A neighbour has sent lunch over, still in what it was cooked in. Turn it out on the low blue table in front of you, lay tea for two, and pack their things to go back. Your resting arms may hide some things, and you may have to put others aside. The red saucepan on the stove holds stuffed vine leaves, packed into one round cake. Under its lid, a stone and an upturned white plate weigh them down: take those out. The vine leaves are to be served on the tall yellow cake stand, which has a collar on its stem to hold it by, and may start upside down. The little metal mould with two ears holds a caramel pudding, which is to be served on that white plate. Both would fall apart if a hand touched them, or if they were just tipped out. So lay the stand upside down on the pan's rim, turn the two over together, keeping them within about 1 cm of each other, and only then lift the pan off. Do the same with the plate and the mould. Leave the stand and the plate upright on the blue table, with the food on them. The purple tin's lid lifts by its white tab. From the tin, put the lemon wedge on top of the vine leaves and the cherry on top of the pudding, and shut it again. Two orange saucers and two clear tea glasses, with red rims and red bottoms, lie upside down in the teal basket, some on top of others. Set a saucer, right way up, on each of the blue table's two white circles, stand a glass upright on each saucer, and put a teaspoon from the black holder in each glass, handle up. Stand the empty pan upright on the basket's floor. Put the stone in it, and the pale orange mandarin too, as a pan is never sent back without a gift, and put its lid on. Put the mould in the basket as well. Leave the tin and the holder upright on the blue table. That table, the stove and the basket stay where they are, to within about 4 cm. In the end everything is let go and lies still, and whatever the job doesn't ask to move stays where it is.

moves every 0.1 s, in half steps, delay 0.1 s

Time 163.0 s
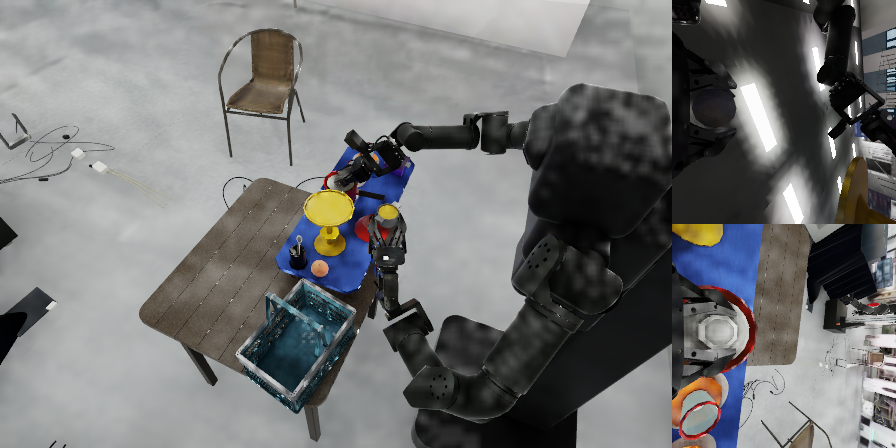C549 R502742514426564522529501596044e623693510 L532691427500436577400499498052e563704317

R500472497
R502458499
R506440491
R511430479
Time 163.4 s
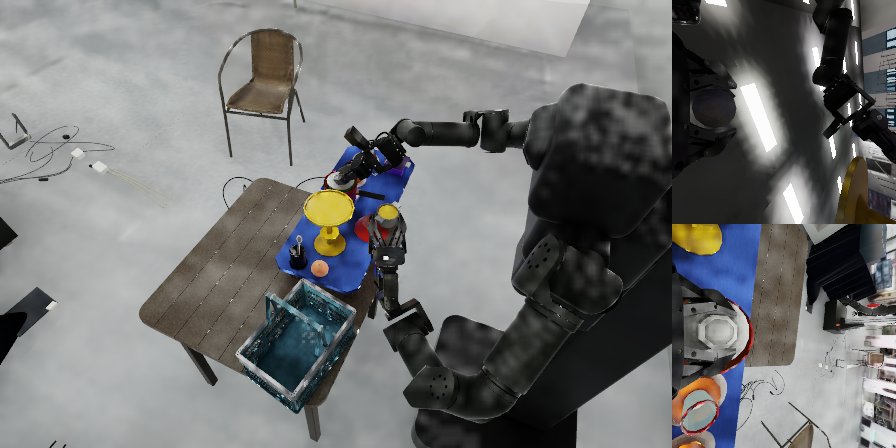C549 R503736513426564521528501596044e623692511 L532691427500436577400499498052e563704317

R517422457500486503490
R523420445500472503490
R527420439502470503490
R527418434504472502490
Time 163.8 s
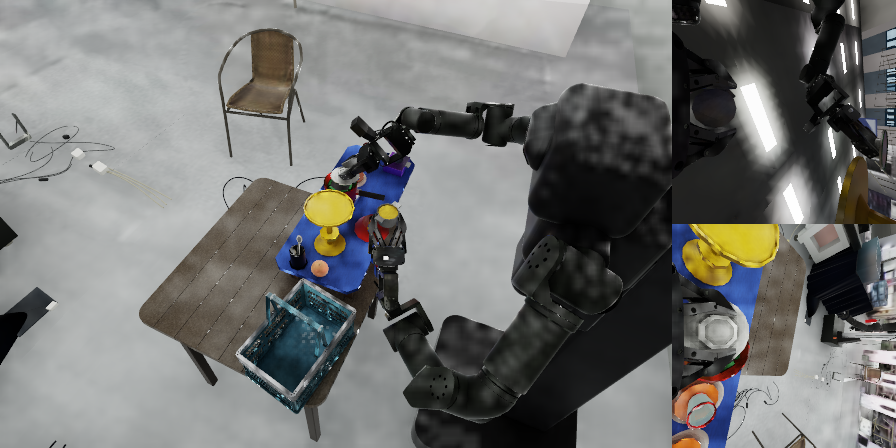C549 R506722502424564511516502599044e625688514 L532691427500436577400499498052e563704317

R530420427503474500490
R530420427501476502490
R526424422501476502490
R525428421501476502490
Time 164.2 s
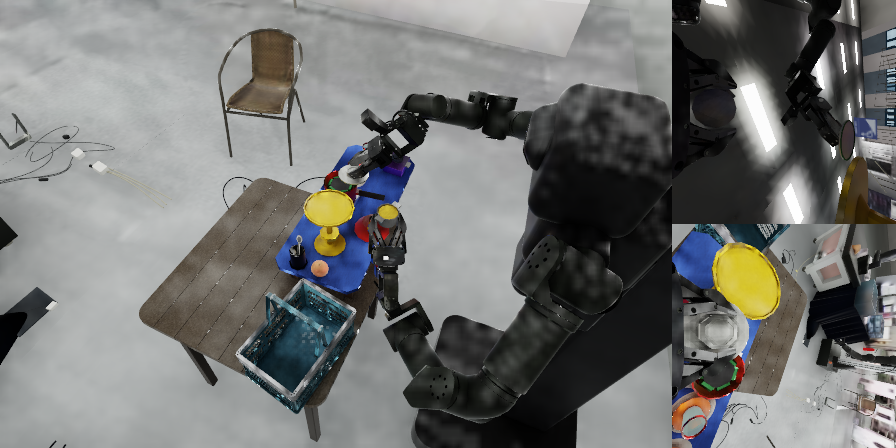C549 R514705484423564496495501600044e623683516 L532691427500436577400499498052e563704317

R523430415501476502490e468490491
R522432413501476502490e463488488
R521430409500476503490
R520432411502478503490
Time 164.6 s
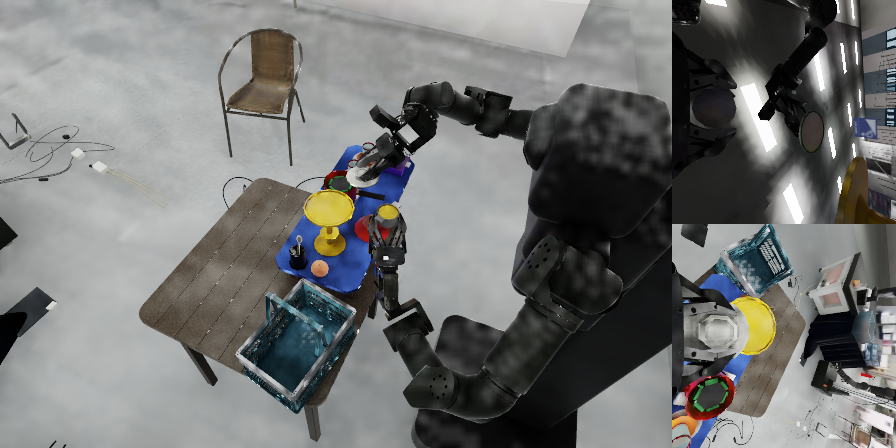C549 R518694468425564484480501598044e618680515 L532691427500436577400499498052e563704317

R521440419501480502490
R519446425501480502490
R515454438501482502490
R513458442501484502490
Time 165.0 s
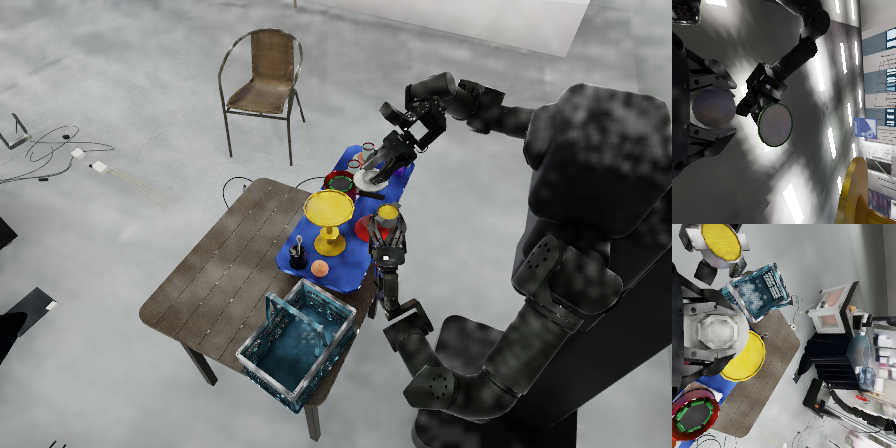C549 R522682452428563473466501594044e610674513 L532691427500436577400499498052e563704317

R513464445501486502490
R513468442501486502490e475466494
R515474441500488500490e476468491
R518476441502486499490
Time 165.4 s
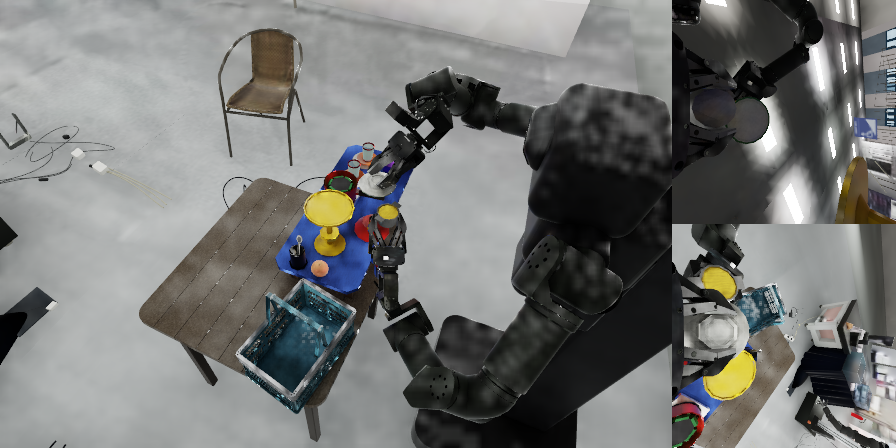C549 R525675440430563466457501590044e604669511 L532691427500436577400499498052e563704317

R518484444503488500490
R512488450501490502490
R513502457500492500490
R512510466500494500490
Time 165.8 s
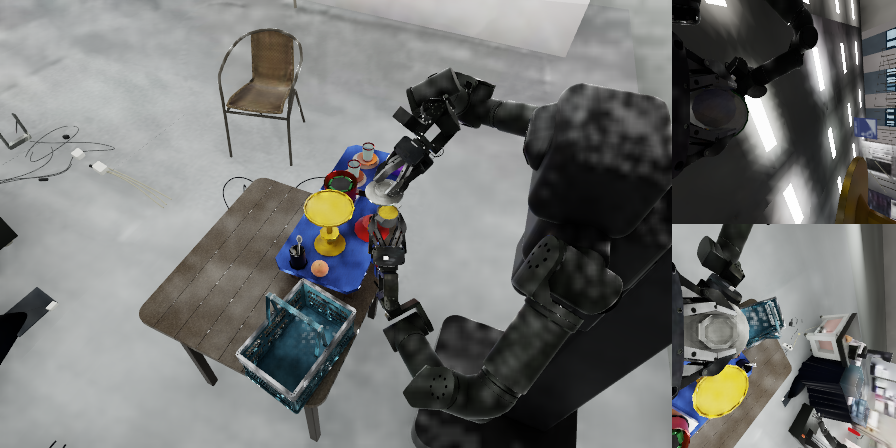C549 R528672429433563461450500586044e599666508 L532691427500436577400499498052e563704317

R509514473
R506516478
R505516484
R504518489
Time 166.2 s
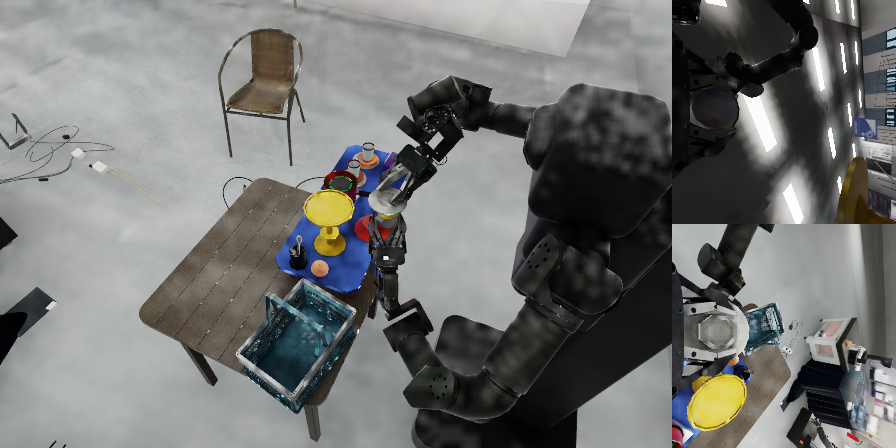C549 R530675424434563460448500586044e598668506 L532691427500436577400499498052e563704317

R502520493
R502518493
R502512496
R502512499
